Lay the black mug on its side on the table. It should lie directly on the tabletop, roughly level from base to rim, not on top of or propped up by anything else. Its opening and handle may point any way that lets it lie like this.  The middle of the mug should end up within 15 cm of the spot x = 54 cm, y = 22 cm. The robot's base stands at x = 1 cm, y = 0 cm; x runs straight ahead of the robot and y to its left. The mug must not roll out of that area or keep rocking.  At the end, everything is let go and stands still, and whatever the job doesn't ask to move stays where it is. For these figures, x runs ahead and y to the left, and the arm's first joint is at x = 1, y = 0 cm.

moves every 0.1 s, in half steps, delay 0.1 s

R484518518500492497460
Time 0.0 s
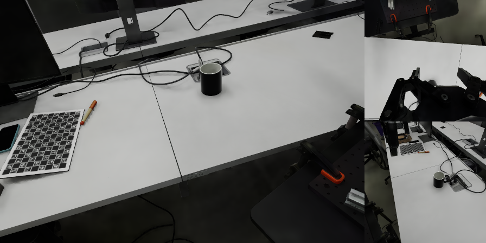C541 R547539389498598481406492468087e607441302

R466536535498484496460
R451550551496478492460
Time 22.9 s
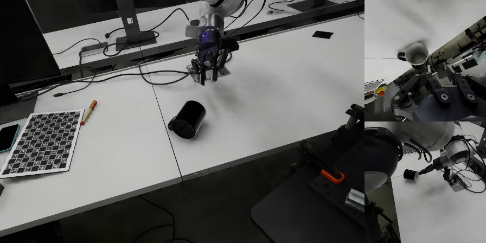C541 R508604409487553416582459461039e580508385

hold
hold
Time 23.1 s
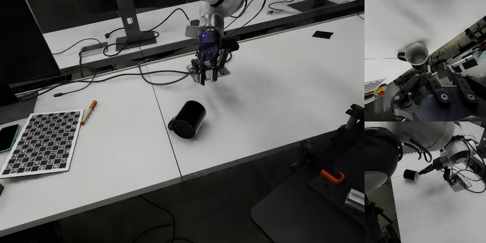C541 R508604409487553416582459461039e580508385

done
